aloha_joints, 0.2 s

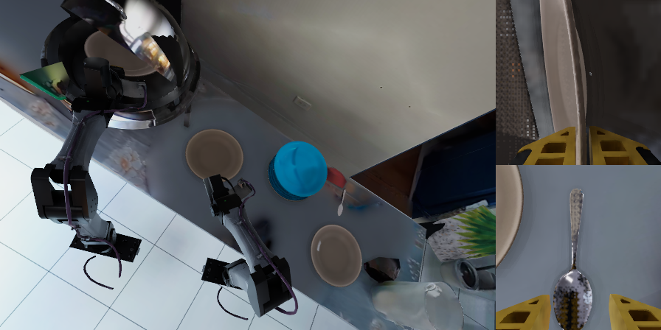R joints 37 80 51 -50 30 67, 257 -139 96, 43 -29 -85, -54 -84 1, 36. L joints 16 98 82 -10 4 92, 507 362 261, 88 18 -44, -43 -9 -90, 5. Camera -4 0 988, 42 -17 -89, 23 -93 28
[0.271, 1.713, 1.430, -0.178, 0.064, 1.604, 0.05, 0.642, 1.398, 0.888, -0.865, 0.520, 1.164, 0.38]

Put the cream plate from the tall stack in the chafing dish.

[0.268, 1.717, 1.430, -0.210, 0.071, 1.603, 0.00, 0.642, 1.398, 0.888, -0.865, 0.519, 1.164, 0.38]
